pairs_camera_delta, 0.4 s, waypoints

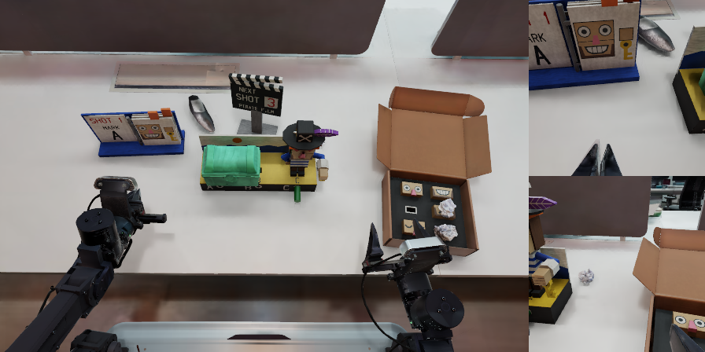R 267 106 744, -12 -86 50, 99 -9 9, 88. L -283 39 801, 5 -61 79, 100 4 -3, 0. Camera 876, 1 -46 -89

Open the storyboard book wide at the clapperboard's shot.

L: position x=+20 y=-107 z=+24 rotation rx=-14.7 ry=-1.0 rz=-2.3
